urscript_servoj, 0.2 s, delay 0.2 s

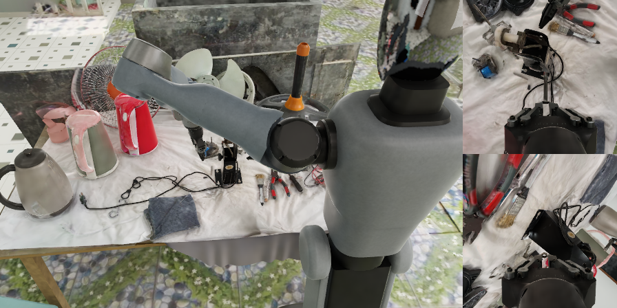R joints -6 75 -64 67 -76 7 7, 526 221 87, 31 84 -44, -51 54 67, 11. L joints 110 29 -47 -94 -47 21 39, 448 407 166, 13 -10 -99, -95 -31 -10, 13. Camera -568 372 1040, 76 -5 -65, -7 -100 0
servoj([-0.0989, 1.3077, -1.1234, 1.1631, -1.3279, 0.1228, 0.1210]) # right
rq_move(227) # right
servoj([1.9225, 0.5129, -0.8188, -1.6473, -0.8201, 0.3582, 0.6853]) # left
rq_move(223) # left

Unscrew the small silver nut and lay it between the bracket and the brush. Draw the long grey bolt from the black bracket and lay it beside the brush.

servoj([0.0117, 1.4024, -1.2461, 1.1502, -1.4764, 0.2086, -0.0781]) # right
rq_move(255) # right
servoj([1.8530, 0.4400, -0.8080, -1.7863, -0.8823, 0.5444, 0.5686]) # left
rq_move(255) # left
